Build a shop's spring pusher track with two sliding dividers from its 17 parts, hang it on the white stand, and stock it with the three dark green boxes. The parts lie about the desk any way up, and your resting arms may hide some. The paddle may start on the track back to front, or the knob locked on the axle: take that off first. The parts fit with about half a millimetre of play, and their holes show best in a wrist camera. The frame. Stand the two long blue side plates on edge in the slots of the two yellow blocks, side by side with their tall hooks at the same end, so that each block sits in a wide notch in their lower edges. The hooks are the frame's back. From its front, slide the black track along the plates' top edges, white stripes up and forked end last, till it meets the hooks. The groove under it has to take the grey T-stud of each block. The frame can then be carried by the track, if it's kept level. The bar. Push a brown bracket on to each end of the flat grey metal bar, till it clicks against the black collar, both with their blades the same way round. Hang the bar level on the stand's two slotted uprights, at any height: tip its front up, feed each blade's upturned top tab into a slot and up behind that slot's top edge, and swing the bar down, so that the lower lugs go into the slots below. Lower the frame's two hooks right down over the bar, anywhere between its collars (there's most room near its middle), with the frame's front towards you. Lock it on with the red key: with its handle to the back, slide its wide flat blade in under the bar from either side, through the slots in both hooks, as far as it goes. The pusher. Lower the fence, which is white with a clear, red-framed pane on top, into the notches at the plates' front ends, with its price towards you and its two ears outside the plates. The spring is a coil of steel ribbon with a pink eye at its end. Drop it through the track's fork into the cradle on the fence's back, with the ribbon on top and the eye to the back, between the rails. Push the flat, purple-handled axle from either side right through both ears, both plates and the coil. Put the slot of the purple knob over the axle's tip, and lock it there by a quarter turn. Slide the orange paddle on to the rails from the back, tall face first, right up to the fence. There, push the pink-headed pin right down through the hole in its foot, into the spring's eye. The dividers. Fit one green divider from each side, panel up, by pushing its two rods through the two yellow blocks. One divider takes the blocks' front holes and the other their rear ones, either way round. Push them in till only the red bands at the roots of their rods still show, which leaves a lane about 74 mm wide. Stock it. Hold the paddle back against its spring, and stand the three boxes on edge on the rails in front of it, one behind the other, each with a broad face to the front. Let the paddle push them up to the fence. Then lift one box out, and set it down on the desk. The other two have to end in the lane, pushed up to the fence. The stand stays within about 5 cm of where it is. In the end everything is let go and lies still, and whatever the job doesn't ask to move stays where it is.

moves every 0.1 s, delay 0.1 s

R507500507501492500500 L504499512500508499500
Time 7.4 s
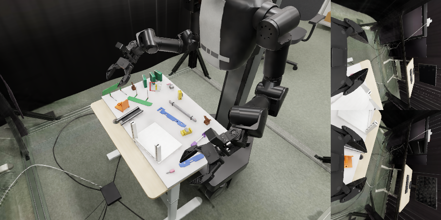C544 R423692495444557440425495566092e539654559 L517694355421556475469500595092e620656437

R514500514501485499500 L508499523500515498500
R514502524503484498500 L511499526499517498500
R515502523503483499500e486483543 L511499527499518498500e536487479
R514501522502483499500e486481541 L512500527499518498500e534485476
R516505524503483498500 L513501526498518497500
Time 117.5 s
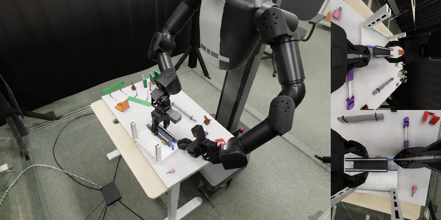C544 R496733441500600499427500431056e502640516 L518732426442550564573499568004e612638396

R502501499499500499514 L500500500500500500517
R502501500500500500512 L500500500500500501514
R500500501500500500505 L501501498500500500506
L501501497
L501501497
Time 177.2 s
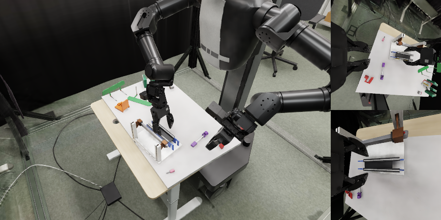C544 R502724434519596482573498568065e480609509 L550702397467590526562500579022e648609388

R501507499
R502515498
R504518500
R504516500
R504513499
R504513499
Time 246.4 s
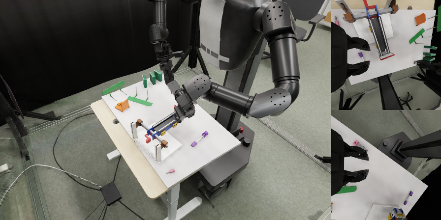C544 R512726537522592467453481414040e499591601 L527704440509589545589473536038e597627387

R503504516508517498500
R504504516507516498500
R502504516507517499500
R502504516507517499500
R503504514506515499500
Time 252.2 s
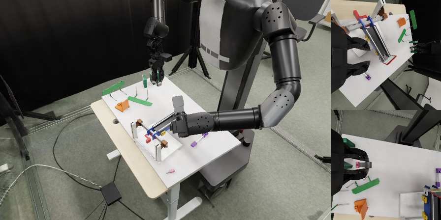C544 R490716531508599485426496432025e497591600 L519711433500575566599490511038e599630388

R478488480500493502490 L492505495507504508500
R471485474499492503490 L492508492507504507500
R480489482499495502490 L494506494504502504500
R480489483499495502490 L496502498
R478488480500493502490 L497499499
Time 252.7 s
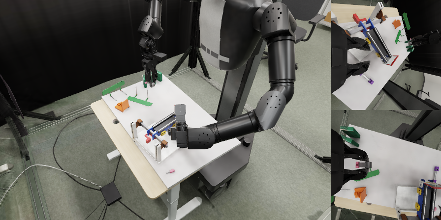C544 R481711522508599486435494425025e495596598 L516714430497569572600499505038e595632391

R471485474499492503490 L498499500
R480489482499495502490 L498499500
R480489482500494502490 L498498501
R480488478500491502490 L498498501
R474485471499491503490 L498498500
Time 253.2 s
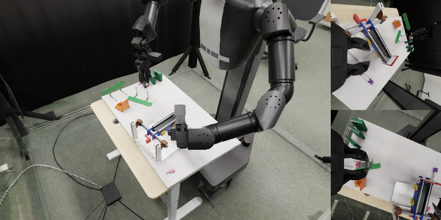C544 R471705513507599488446494416025e493603593 L516714430496569572600500505038e595633391

R483490483500495502490e497516490 L498499500
R493492477499491503490e498519487 L498499500
R502494470500485502490 L498499500
R502495475500489501490 L498498500
R506497478500489502490 L499498500
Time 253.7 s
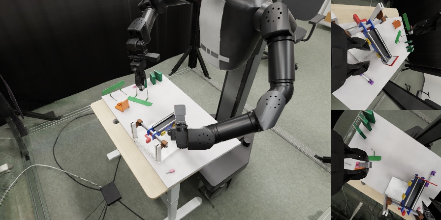C544 R466700499505599489464491407025e490613585 L516714430496569572600500505038e595633391

R515500475501485503490 L499498500
R514500478500489502490 L499499501
R514499478500489502490 L499499500
R517499474501485502490
R515500478500488501490
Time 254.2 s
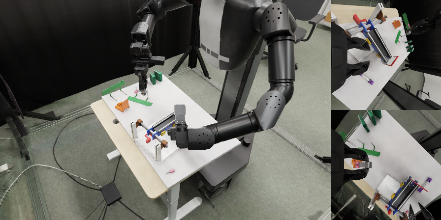C544 R474700488504600491488492401025e488619576 L516714430496569572600500505038e595633391

R512500479500488502490
R516500475501485502490
R515499478501489501490
R512499480501489502490
R516500475501484502490
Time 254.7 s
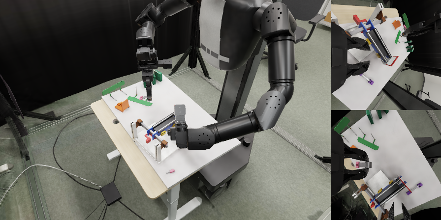C544 R480700477502600494509493401025e486625565 L516714430496569572600500505038e595633391

R514500478500488501490
R512500479501489502490
R515500475502485502490
R515499478501488501490
R512500480501489502490
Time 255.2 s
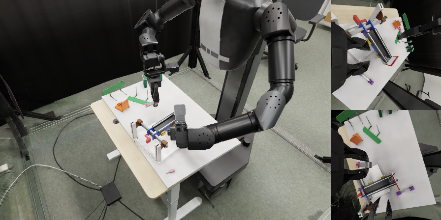C544 R488700466501600495531495405025e485628553 L516714430496569572600500505038e595633391

R517501476501485502490e493496468
R515499480501488501490e492493474
R516499486501489502490
R525500486502487502490
R528501486501487501490
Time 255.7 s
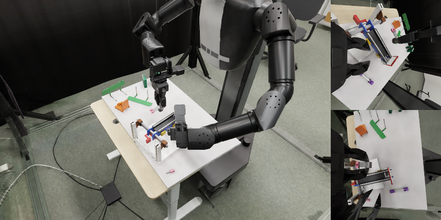C544 R497700457499600497551498414025e483627541 L516714430496569572600500505038e595633391

R527500493501490501490e498497484
R528500500501492501490e498496489
R529499501501492500490
R524500501501493500490
R515500500500496501490
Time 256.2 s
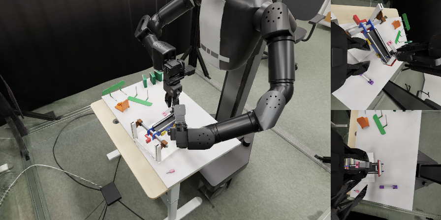C544 R511701454499600499564500423025e483627534 L516714430496569572600500505038e595633391

R509505501e496494495
R507510502500499500490e495493496
R504509503
R503508502501499500490
R503507501
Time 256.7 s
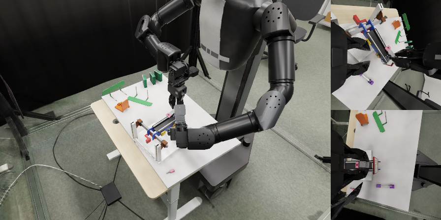C544 R515703455498600499567500426025e483626532 L516714430496569572600500505038e595633391

R504507501500498500490
R505507502e498496496
R505507502e497495496
R501503501
hold
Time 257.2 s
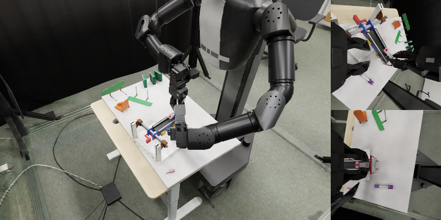C544 R517707455499600499568500427025e483626531 L516714430496569572600500505038e595633391

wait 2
R501500500
R502499501
R502500501500499501490
R501501502
R501502501
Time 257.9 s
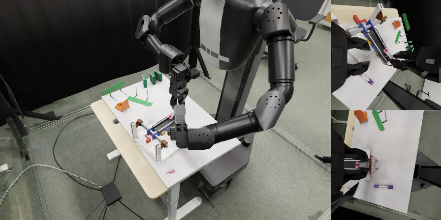C544 R517707455498600499568501427025e483625531 L516714430496569572600500505038e595633391

R501503501
R501504501e497495498
R501504501e497495498
R498503500
R499503500
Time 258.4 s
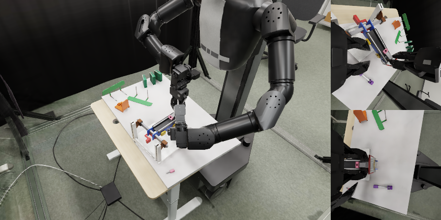C544 R518708456498600499569501427025e482625530 L516714430496569572600500505038e595633391

R500503500
R500503500
R500502501
R500502501
hold
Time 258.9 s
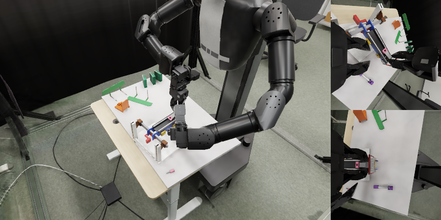C544 R518709455497600499569501427025e482625530 L516714430496569572600500505038e595633391

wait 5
R501501500
R500503500
R500504501
R500504501
R500502500
hold
hold
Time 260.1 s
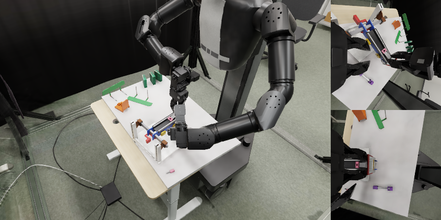C544 R518711456497600499569501427025e483625530 L516714430496569572600500505038e595633391

hold
R500500500500500500514
R500500500500500500514
R500500500500500500512
R500500500500500500506
hold
